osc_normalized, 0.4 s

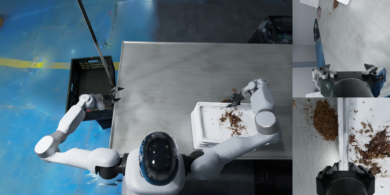R 454 -567 200, 1 26 -97, -100 2 0, 27. L 539 227 212, 49 -71 -50, -41 32 -86, 101. Camera -88 44 1377, 45 0 -89, 1 -100 0

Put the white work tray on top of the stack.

[-0.012, -0.008, -0.091, 0.001, 0.022, 0.012, -0.11, 0.000, 0.000, 0.000, 0.000, 0.000, 0.000, -0.99]
